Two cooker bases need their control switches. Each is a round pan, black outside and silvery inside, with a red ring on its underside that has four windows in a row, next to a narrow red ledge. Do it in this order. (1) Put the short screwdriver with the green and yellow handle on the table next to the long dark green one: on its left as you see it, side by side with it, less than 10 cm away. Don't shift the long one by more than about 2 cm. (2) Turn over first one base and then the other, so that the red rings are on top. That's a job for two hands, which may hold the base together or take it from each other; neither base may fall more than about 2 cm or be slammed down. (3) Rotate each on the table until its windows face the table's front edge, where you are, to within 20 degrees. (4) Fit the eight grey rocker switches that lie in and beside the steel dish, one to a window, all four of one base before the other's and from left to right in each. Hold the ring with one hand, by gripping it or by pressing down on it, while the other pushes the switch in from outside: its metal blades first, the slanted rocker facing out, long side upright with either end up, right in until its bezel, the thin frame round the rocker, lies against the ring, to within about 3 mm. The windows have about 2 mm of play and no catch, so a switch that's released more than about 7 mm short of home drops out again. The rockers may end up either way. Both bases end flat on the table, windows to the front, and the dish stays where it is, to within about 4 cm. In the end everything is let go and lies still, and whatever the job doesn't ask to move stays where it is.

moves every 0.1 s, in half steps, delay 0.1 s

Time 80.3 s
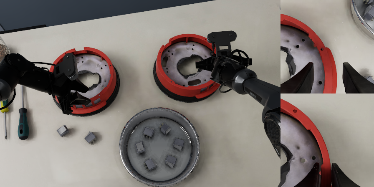C564 R559696372520578560598484488013 L454686338563577503523485404038

R502504446500554502490
R497504449500554502490
R491502452500554502490
R486502454500554502490
R486502460500548502490
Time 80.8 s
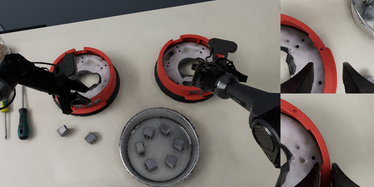C564 R559696363540577549588484455013 L454686338563577503523485404038

R485502463500544502490
R488502472500532502490
R489502478500524502490
R492502487500514500490
R495502493500508500490
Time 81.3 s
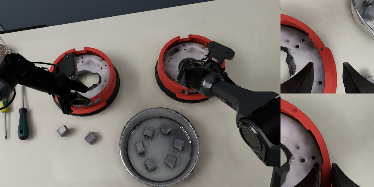C564 R557696358549578540577484438013 L454686338563577503523485404038

R497502495500506500525
R497502495500504500525
R496502497500504500518
R498496500
R500494502
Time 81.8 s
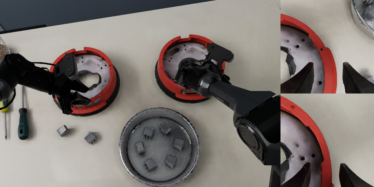C564 R556697357549578538575484436037 L454686338563577503523485404038

R500496500
hold
R498480500
R496464497
R496452497
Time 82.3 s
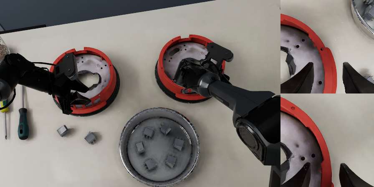C564 R556695357550578538574484435037 L454686338563577503523485404038

R495444495
R496458497
R496476497
R498488500
R498492500
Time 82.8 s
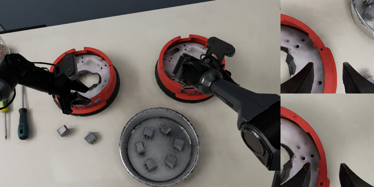C564 R556689357551578538574484435037 L454686338563577503523485404038

R498492500
R498492500
R500494500
R500496500
hold
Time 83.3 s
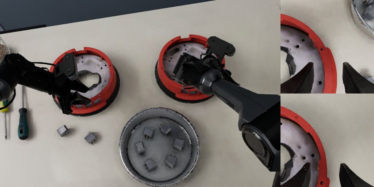C564 R555688357550578538575484436037 L454686338563577503523485404038

hold
hold
R500496500502498500500 L507500493501506508500
R500490500 L516500486504512515500
R500488500 L532502472508528531500
R500488500502498502500 L544502460510540546500
